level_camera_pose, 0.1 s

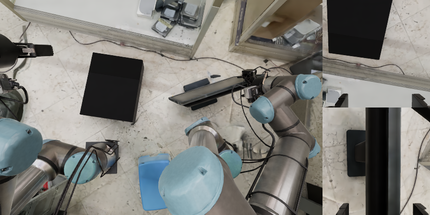R 411 741 199, -12 96 26, -30 -29 91, 87. L -348 452 222, -2 89 45, -100 -1 -2, 88. Camera 1056, 3 99 13, 100 -3 0
R603685300488596526470471591087 L413613306498589545400499498088

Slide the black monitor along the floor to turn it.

R602689301488596526470471591084
